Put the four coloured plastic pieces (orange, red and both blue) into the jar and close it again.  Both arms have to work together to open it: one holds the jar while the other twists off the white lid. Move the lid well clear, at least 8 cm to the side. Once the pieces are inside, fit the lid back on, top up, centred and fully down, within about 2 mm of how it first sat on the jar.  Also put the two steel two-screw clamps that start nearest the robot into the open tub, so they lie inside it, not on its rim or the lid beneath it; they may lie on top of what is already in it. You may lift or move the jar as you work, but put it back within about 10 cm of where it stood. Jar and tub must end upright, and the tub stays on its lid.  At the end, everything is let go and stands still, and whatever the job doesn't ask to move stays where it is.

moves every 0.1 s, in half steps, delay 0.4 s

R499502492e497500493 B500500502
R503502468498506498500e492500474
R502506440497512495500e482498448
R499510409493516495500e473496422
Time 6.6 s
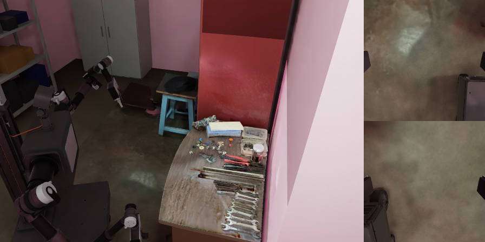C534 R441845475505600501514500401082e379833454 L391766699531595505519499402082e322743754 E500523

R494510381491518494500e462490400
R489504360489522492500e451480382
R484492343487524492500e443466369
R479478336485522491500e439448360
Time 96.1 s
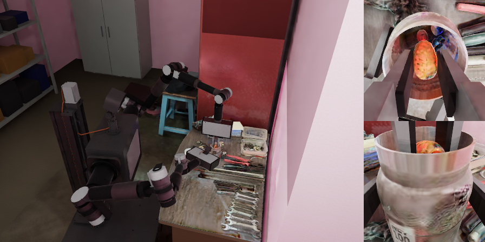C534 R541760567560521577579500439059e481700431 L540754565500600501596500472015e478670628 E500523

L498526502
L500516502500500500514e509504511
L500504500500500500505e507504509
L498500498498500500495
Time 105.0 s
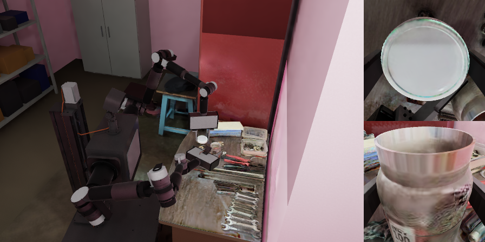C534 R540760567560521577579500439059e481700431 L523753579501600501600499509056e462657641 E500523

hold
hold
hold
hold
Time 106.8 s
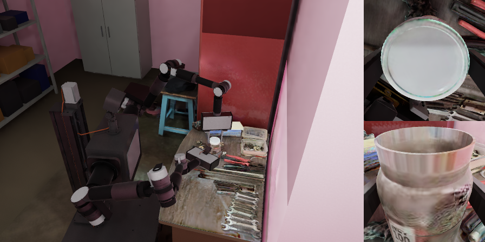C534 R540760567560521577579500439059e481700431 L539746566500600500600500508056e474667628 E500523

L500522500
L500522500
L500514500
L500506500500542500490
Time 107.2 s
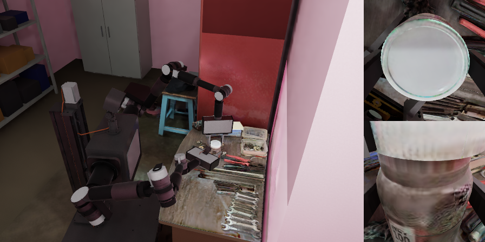C534 R540760567560521577579500439059e481701431 L539751565500600501600500507056e477669628 E500523

L500502500500584500490
L498502498500594500490
L500502498500594500490
L500502498500592500490
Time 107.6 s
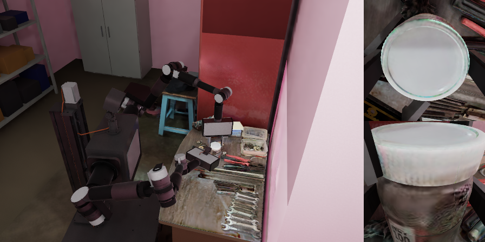C534 R540761566560522577579501439059e481701431 L539754565500600500600500507056e477669628 E500523

L498500498498592502490
L500502500500594502490
L500502498498592500490
L500502498498554500521
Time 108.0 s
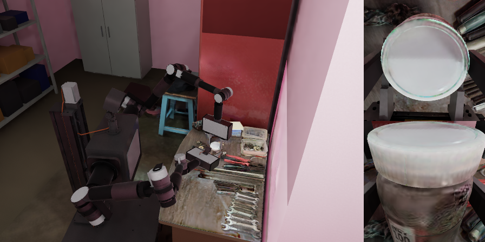C534 R540761567560522577579501439059e481701431 L539753565500600500582500442056e483672633 E500523

L498502498500512500521
L500500500500500500512
hold
hold
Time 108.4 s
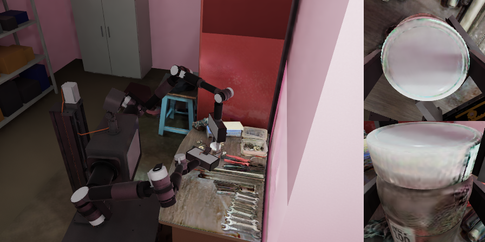C534 R540761566560522577579501439059e481701431 L539753565500600500523500403056e488677638 E500523

hold
L500488500
L500476500
L502472500
L500478500
L500478500
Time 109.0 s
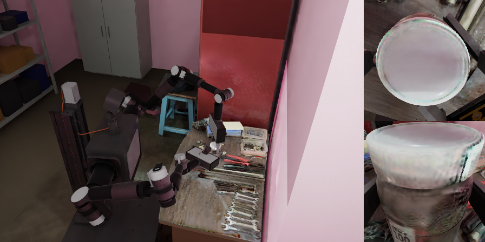C534 R540760567560521577579500439059e481701431 L539754565500600500518500402077e488677638 E500523

L500474500
L502478498
L502490498
hold
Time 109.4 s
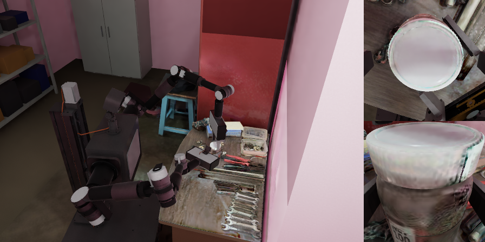C534 R540760567560521577579500439059e481701431 L540749565500600500518500402077e488677637 E500523

hold
hold
L498496516502492500500e488488505
L494486561506470497500e458456523
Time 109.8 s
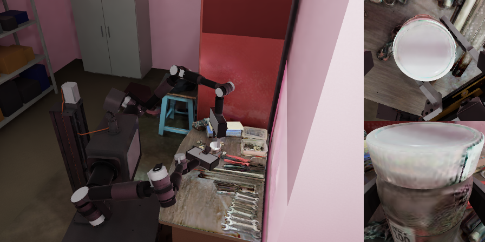C534 R540760567560521577579500439059e481701431 L540746565500600500518500402077e487676637 E500523

L490474612510446495500e422426541
L482462649506426495500e392412558
L471460654498420496500e382416563
L464464631492428499500e392436558
L471476582492452501500e428464538
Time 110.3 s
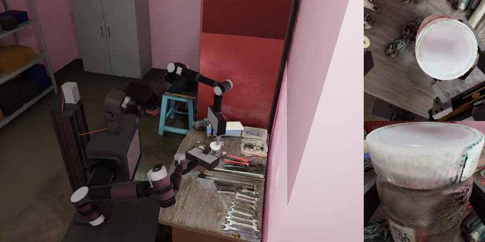C534 R540760567560521577579500439059e481701431 L538744573500600503533503406077e481670640 E500523

L488490534498482500500e471486515
L499496508
hold
hold
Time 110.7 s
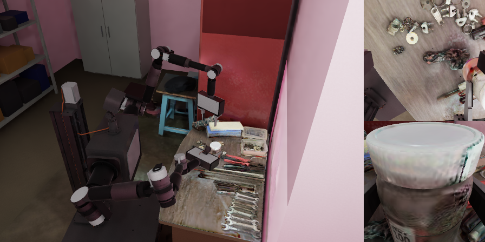C534 R540760567560521577579500439059e481701431 L532737601500600501576501435077e460655650 E500523

hold
R510498501500502500490e503500506
R541498506500508498490e508504519
R580498512500514498490e518512538
R607500519500520498490e524518554
R627500521498526498490e527524570
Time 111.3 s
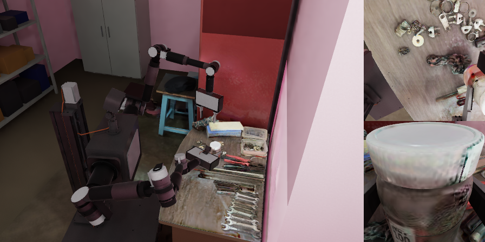C534 R541760567560521577579500439059e482701432 L531736604500600501579500439077e457654652 E500523

R633500522498528498490e527528580
R633500520502528500490e525532584
R623504519502528500490e521536586
R610504514500528500490e517536583
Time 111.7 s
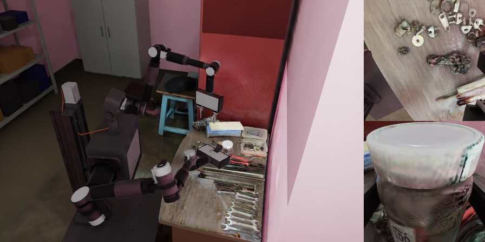C534 R560759568570521568570498429059e485703440 L531736604500600501579500439077e457654652 E500523

R590506513500524502490e510532575
R567504509502518504490e507526562
R549504507502514502490e503522548
R525504505500508500490e501514528
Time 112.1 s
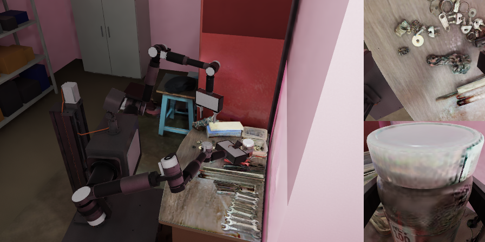C534 R588759571583520552553498415059e489710457 L531736604500600501579500439077e457654652 E500523

R508502503e501504510
hold
hold
hold
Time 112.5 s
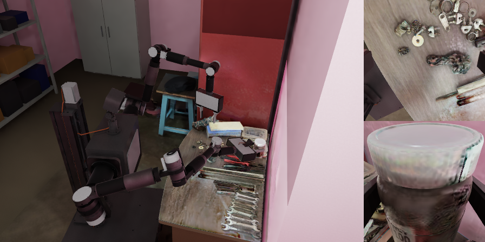C534 R602759572589520541542499409059e491715469 L531736604500600501579500439077e457654652 E500523

hold
R500512500
R500524500
R500530500
R500524500e509532489
R500524500e511538487
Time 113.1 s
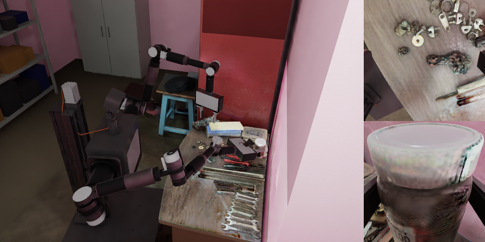C534 R603760572589521540541499409059e491716470 L531736604500600501579500439077e457654652 E500523

R498530502
R500532498
R498522500
R500510500500500502518
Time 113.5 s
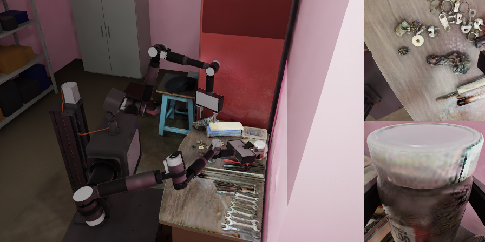C534 R602764573589521540541498409059e492720470 L531736604500600501579500439077e457654652 E500523

R500504500500500502518e504514496
R500500500500500500509e503512494
hold
hold
